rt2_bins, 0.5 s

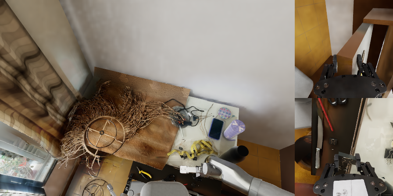R 212 -242 42, 2 14 -99, 100 -8 1, 33. L 215 182 -146, 87 -26 -41, 40 -12 91, 39. Camera 53 44 1311, 49 1 -87, 0 -100 -1

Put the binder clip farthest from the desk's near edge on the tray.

0 93 103 91 128 128 99 255 128 128 128 128 128 128 255
